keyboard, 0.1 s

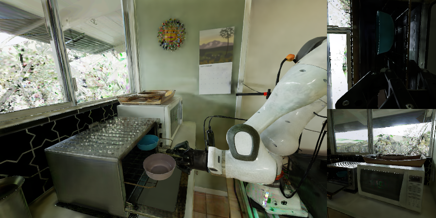R 13 314 485, -87 11 47, 11 99 -3, 32. Camera 476, -1 22 97, 100 4 0

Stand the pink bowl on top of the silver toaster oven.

> d2 r9 s1 e3 l3
